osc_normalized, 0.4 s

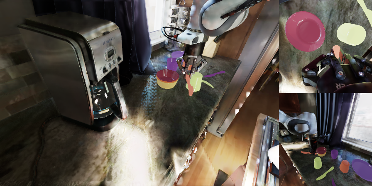R 461 -43 95, -1 0 -100, -85 -53 1, 21. Camera 258 541 428, 52 -60 -61, -75 -67 1

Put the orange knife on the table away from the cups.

[-0.035, 0.111, -0.255, 0.001, -0.001, 0.190, 1.00]
